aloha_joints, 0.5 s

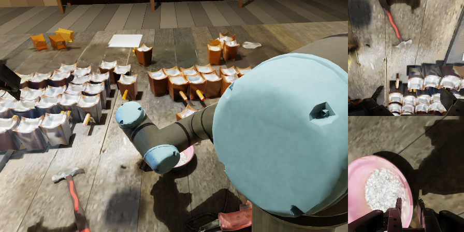R joints 119 -76 121 -143 -109 -21, 423 -13 67, 26 -22 -94, -72 60 -34, 27. L joints 72 -126 112 -102 -83 -15, 375 357 415, 45 -1 -89, 1 100 0, 87. Camera -122 3 713, 78 -10 -62, -13 -99 0
[1.251, -2.192, 1.950, -1.788, -1.447, -0.270, 1.00, 2.079, -1.321, 2.108, -2.493, -1.902, -0.375, 0.31]

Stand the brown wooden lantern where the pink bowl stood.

[1.251, -2.192, 1.950, -1.788, -1.447, -0.270, 1.00, 2.087, -1.358, 2.090, -2.438, -1.904, -0.367, 0.30]
